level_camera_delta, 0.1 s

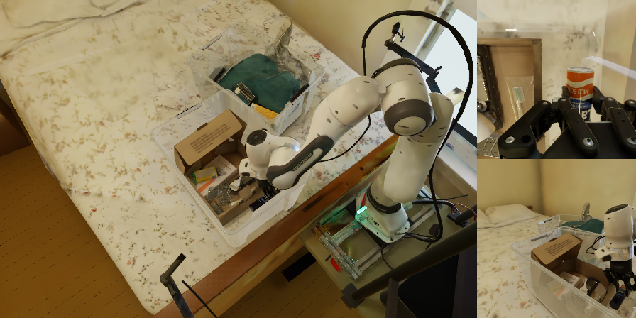R 124 1227 560, 19 97 -15, 59 -23 -77, 34. Camera 1262, 0 86 51, 100 0 0

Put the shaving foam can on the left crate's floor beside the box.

R501498501500500500466
